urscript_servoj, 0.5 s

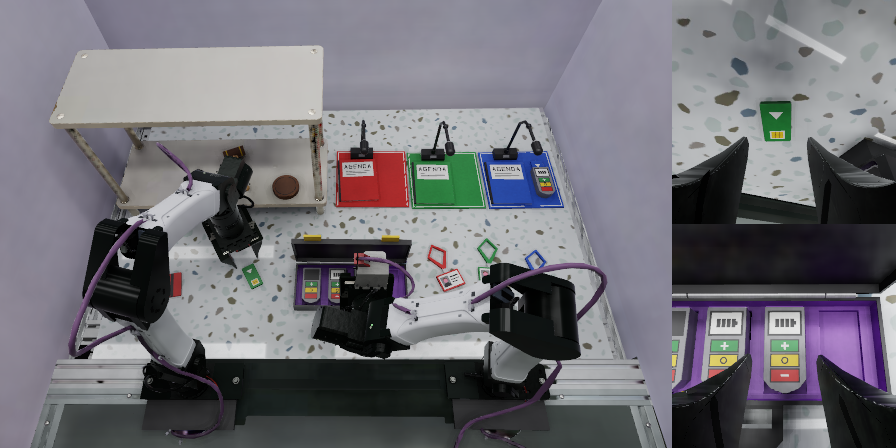R joints 81 93 45 -24 62 71, 182 -46 64, 89 -1 -45, -2 -100 -1, 51. L joints -15 96 62 -53 -2 -43, 260 221 53, 6 3 -100, 48 -88 0, 50. Camera -176 -5 964, 49 2 -87, 0 -100 -2
servoj([1.4112, 1.6284, 0.7844, -0.4193, 1.0819, 1.2324]) # right
rq_move(103) # right
servoj([-0.2552, 1.6787, 1.0887, -0.9282, -0.0429, -0.7571]) # left
rq_move(108) # left

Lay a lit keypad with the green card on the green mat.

servoj([1.3889, 1.6777, 0.7587, -0.3228, 1.0645, 1.1857]) # right
rq_move(101) # right
servoj([-0.2556, 1.6974, 1.0008, -0.8224, -0.0455, -0.7664]) # left
rq_move(107) # left
